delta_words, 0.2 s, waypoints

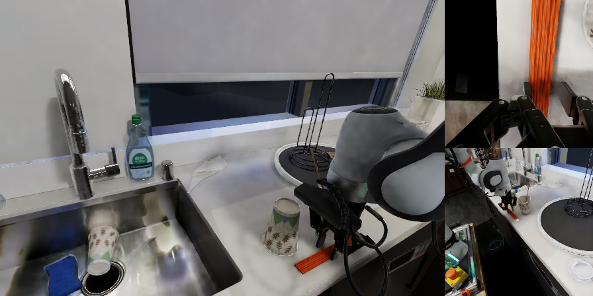R 278 434 402, 0 100 0, -48 0 88, 37. Camera 446, 2 41 91, 100 -6 0

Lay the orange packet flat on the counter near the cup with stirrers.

R right 6 up 15 near 9 tipaway 0 open 1
